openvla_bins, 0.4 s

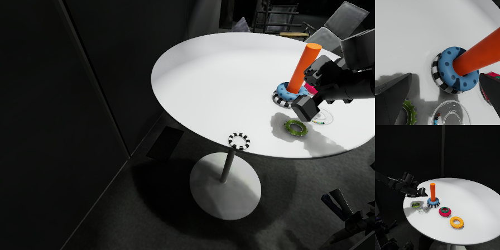R 336 -95 528, -18 -9 98, 73 -68 8, 86. Camera 407, -1 -69 -72

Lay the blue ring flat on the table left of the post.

126 127 141 128 128 128 120
